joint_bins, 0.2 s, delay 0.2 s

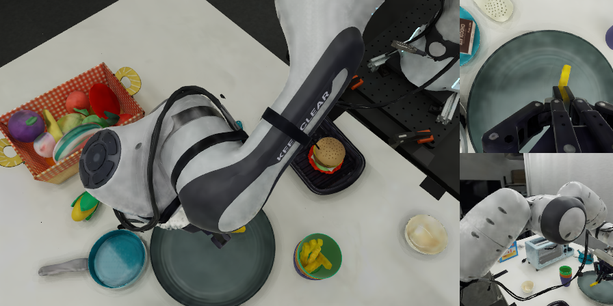R joints -9 50 4 -74 8 106 -9, 654 -24 82, -31 22 -92, 5 97 22, 9. Camera 764 124 756, -30 -34 -89, -76 65 1

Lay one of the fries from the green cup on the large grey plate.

128 132 128 131 128 128 128 0
